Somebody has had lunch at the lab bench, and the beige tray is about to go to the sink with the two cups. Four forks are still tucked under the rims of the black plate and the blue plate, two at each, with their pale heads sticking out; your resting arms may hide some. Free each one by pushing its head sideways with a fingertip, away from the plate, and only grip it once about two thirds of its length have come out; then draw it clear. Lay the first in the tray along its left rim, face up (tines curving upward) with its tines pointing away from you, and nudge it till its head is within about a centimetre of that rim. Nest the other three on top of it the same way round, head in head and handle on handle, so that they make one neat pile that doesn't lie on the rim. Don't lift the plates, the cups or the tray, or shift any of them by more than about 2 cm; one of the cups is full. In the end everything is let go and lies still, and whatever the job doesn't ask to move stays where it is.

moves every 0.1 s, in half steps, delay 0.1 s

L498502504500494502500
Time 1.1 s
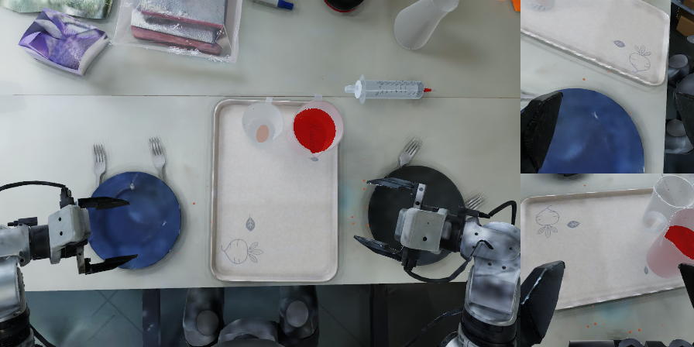C586 R544634245424558529526486595082e580618188 L452647235585552510527474407082e419625185

L498506506500488504500
L495510512500476508500
L493510518501466510500e490480473
L491508522501460512500e488480471
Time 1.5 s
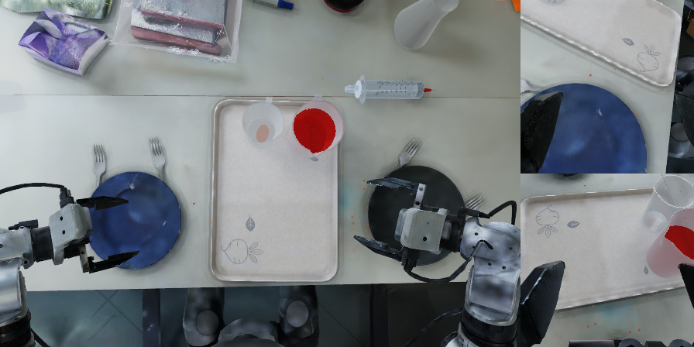C586 R544634245424558529526486595082e580618188 L451649236581555517537475410082e419625183

L491508523499458512500
L494508528499456512460
L488508529497454514460
L488510527495454514468
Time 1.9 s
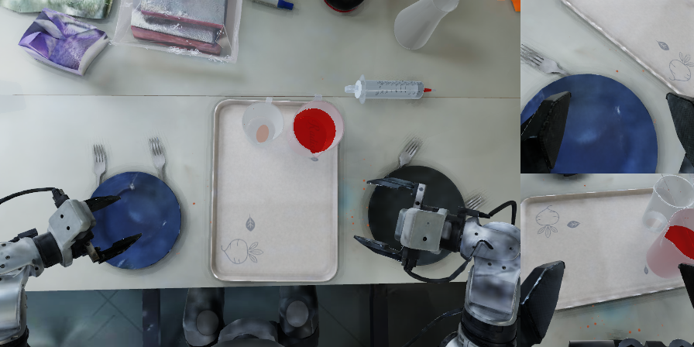C586 R544634245424558529526486595082e580618188 L449652241567563539563479425050e418624180

L486512527493454514487
L484512531495456514500
L482514533493456514500
L476518539491454516500
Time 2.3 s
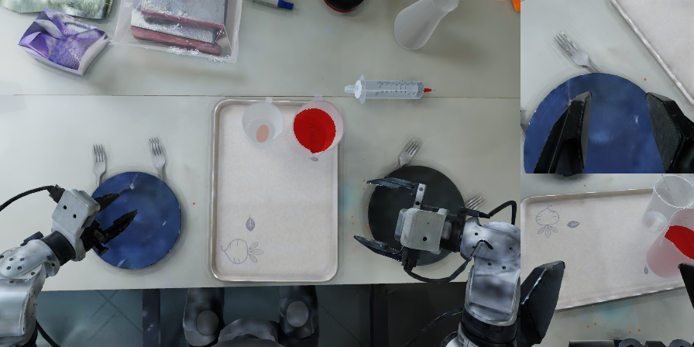C586 R544634245424558529526486595082e580618188 L446654247550569553582482446038e420627184

L474520541491454516500
L463530548489456515500
L453538553489456517500e522506543
L460530540491468514500e508494527
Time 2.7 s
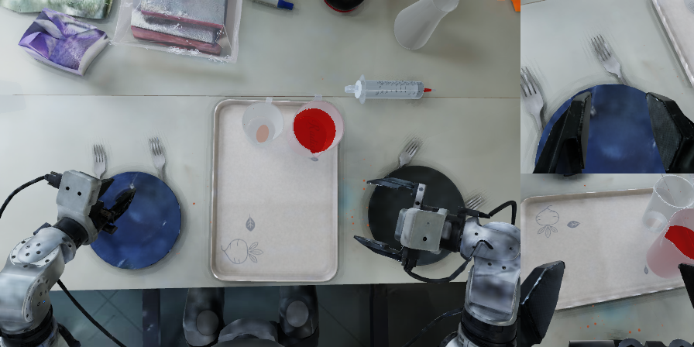C586 R544634245424558529526486595082e580618188 L443656254532573560593487467038e424631191

L462536532495476510500
L458538538500478508500
L449540547501476512500
L456532538501482510500
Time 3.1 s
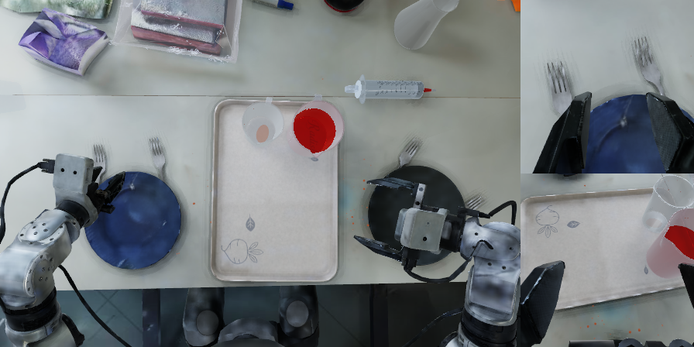C586 R544634245424558529526486595082e580618188 L436663261518577561598491483038e426631194

L460528526502484508500
L465526518502486508500
L469522518504486506500
L473518514502488506500
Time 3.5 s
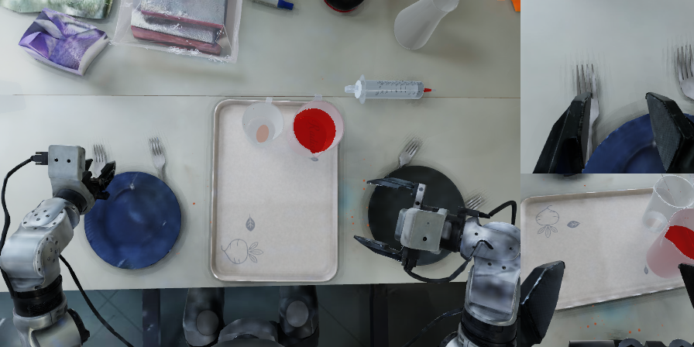C586 R544634245424558529526486595082e580618188 L429669264509578562600494493038e427632196

L479512513502490506500
L481510511502494506500
L485506511504496504500
L487506511504496504500
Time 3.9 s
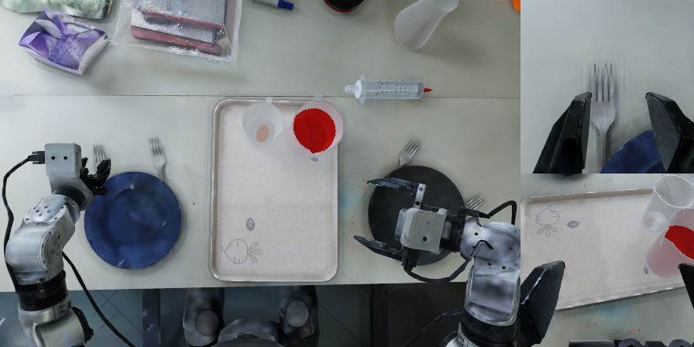C586 R544634245424558529526486595082e580618188 L425672266503578563600496500038e428633197

L489504511502496504500
L489506509502496504500
L492502508
L498498508
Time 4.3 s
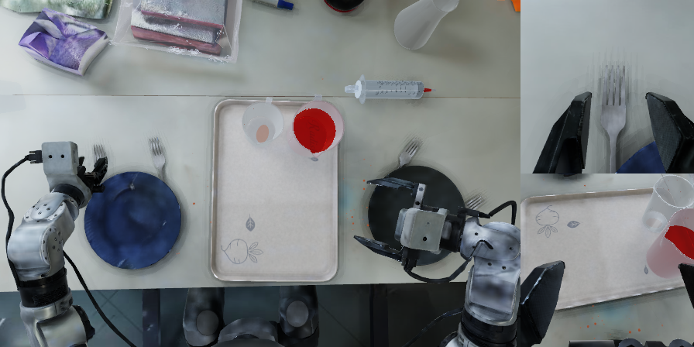C586 R544634245424558529526486595082e580618188 L423673267501578563600497503038e429633197

L500498506
L500498504
L502496504
L502494506
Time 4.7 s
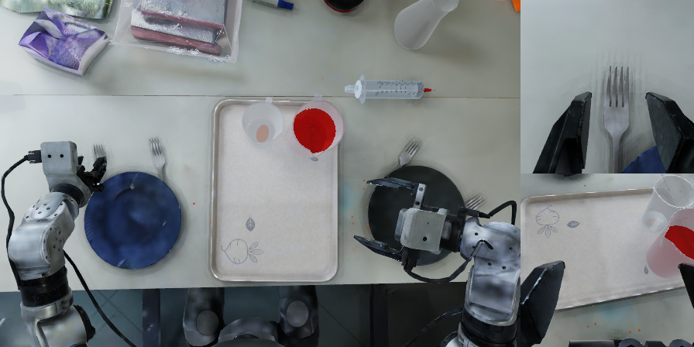C586 R544634245424558529526486595082e580618188 L423674267500577563600497504038e429633197

L502496504
L502496504
L502496502
hold
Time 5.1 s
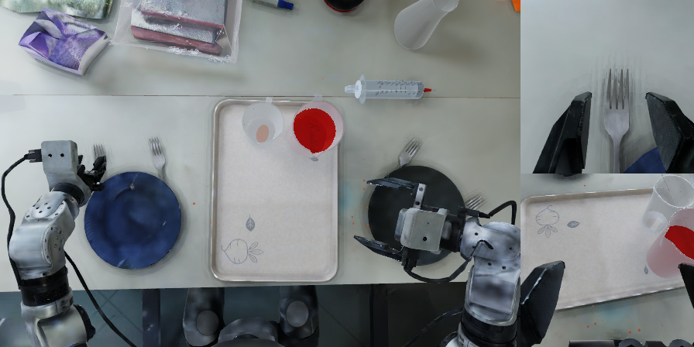C586 R544634245424558529526486595082e580618188 L423674267499577564600498503038e429633197

hold
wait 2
L498512500
L496522502498502500500
L494532502
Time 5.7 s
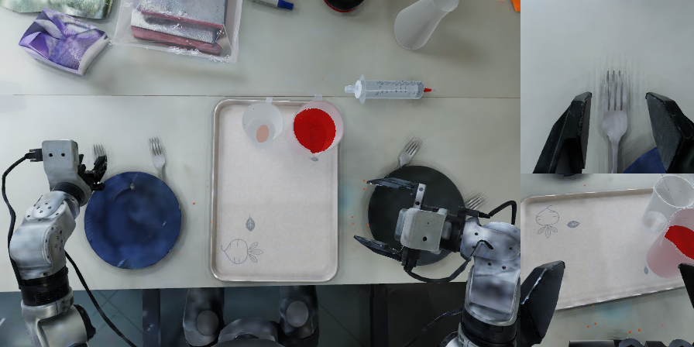C586 R544634245424558529526486595082e580618188 L423674268500577564600498502038e429633197

L494538498498502500500
L498530502
L496528498
L482520495498492502500
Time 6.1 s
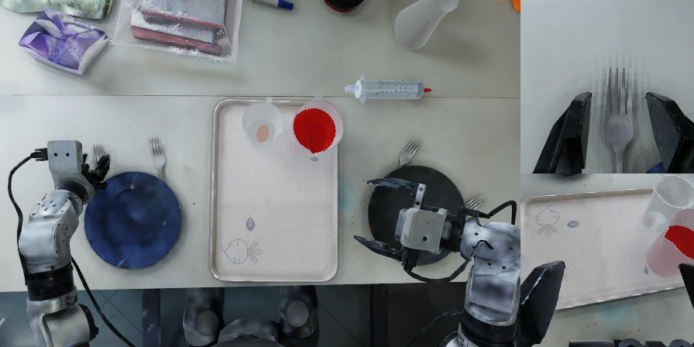C586 R544634245424558529526486595082e580618188 L423678268501577564600498501038e430634198

L466512494498486502500
L448508491498472500500
L436502490500460500500
L433500486500454500500
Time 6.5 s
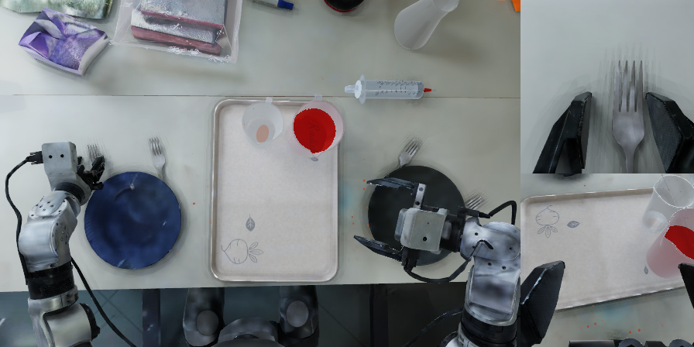C586 R544634245424558529526486595082e580618188 L417680267494577563599499511038e430635198

L437502480500452498500
L439502476500452498500
L441502473500452498500
L448504469498458498500
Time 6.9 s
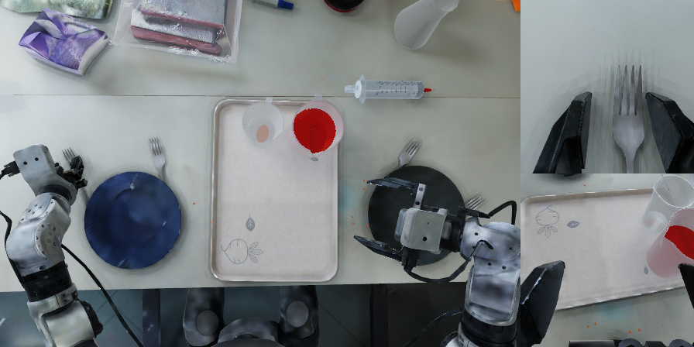C586 R544634245424558529526486595082e580618188 L406680265476576560593500538038e431636198

L456506469498466496500
L467506476498476498500
L477508481498482498500
L501506484498490498500
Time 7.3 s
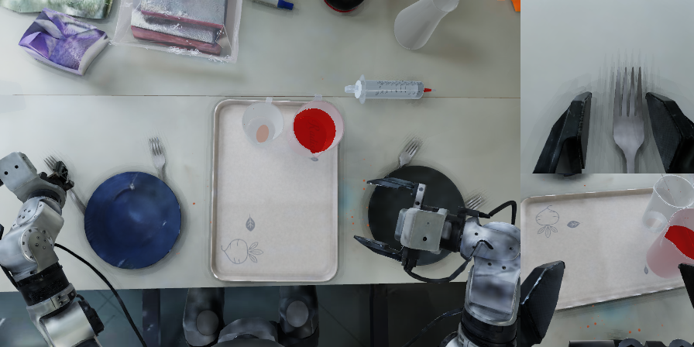C586 R544634245424558529526486595082e580618188 L399680261466577554584499555038e431637197

L521506485
L533504478
L532500472
L528498468
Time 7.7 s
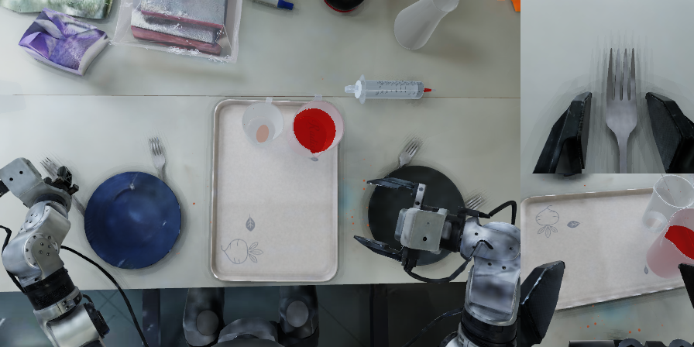C586 R544634245424558529526486595082e580618188 L402681257464577552581499558038e432640195

L526498473
L521498479
L515500483
L515502483
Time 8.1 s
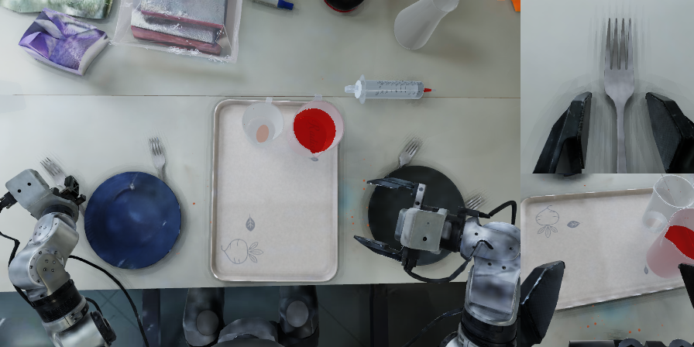C586 R544634245424558529526486595082e580618188 L405680253464577553582499558038e434644190

L513502483
L513504489
L511504489500502500482
L513506487498502500482
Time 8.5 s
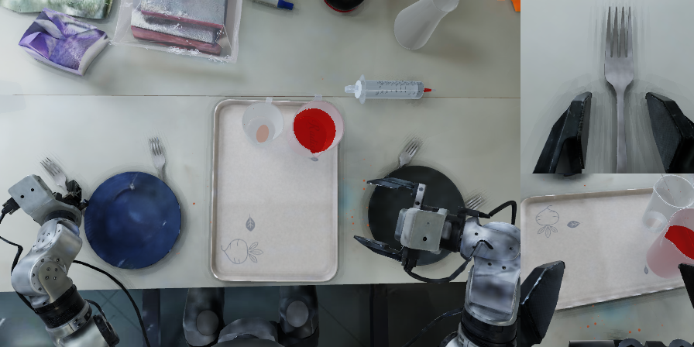C586 R544634245424558529526486595082e580618188 L407680251464577553582499558034e434645188

L511504487498502500490
L506502492
L504504494
L504506496
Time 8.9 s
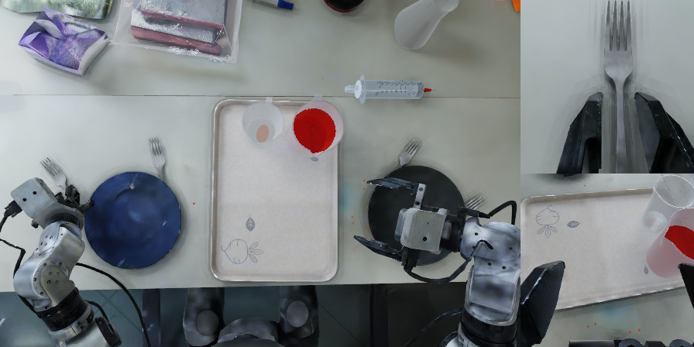C586 R544634245424558529526486595082e580618188 L407680250464577553582499558021e435646187

L504506496
L504506496
L504506496
L504504498
hold
